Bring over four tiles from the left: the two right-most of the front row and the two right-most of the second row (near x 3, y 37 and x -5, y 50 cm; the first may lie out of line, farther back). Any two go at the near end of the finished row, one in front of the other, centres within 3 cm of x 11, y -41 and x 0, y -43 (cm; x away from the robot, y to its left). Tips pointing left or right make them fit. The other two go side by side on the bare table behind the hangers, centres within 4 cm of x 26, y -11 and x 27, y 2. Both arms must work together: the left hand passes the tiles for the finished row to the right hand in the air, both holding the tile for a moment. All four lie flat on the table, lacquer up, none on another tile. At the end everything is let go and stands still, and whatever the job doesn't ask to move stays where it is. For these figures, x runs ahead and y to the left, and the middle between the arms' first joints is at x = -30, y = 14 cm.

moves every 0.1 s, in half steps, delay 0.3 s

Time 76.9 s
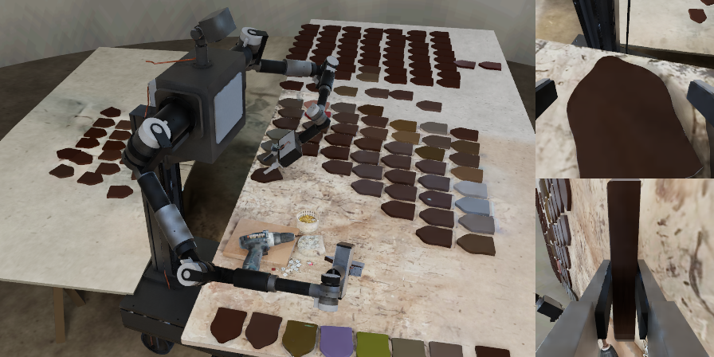C534 R559797568529556577481583447011e452769530 L494803717424565500499500600084e564730801

L489506500
R500502500 L478510498
L474510500
R500502500 L472510501
L480508499
R500502500 L480508499e491528499
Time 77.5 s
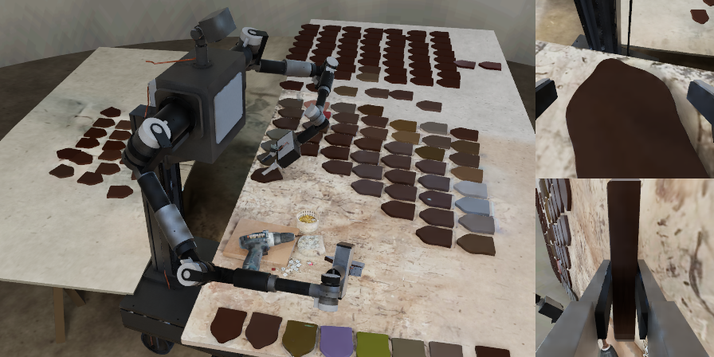C534 R559797568529556577481583447011e452769530 L492804717424565499498500600084e563731802

R500502500 L477510501e487532501
R500504500 L470510501500502500500
L471510499
L480506498
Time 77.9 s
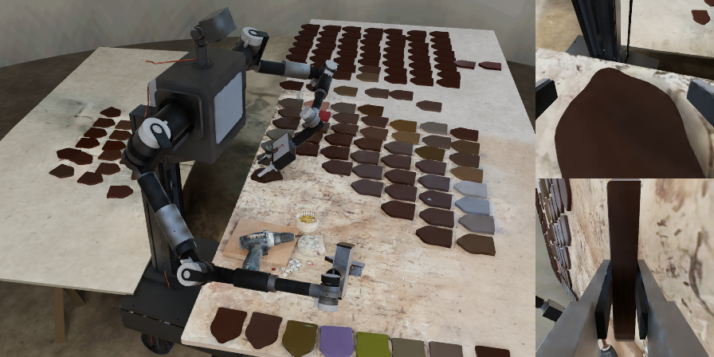C534 R559797568529556577481583447011e452769530 L487807717424565499498500600084e562734801

R500504500 L492514501e488526503
R500504500 L498524501e484532504
R500504500 L497524499
R500504500 L498516501
